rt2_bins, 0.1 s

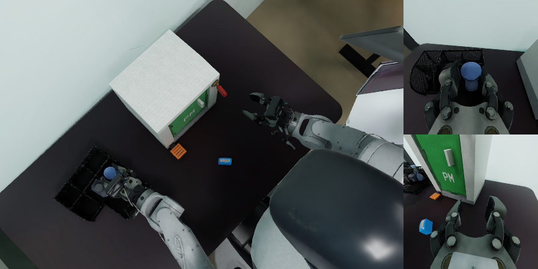R 381 -220 163, 94 34 -10, 34 -94 0, 55. L 545 272 130, 96 18 -20, 18 -98 -1, 45. Camera 253 126 1334, 14 -13 -98, -70 -71 0

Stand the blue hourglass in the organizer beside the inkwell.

0 128 128 128 128 128 128 139 130 128 127 128 128 128 174
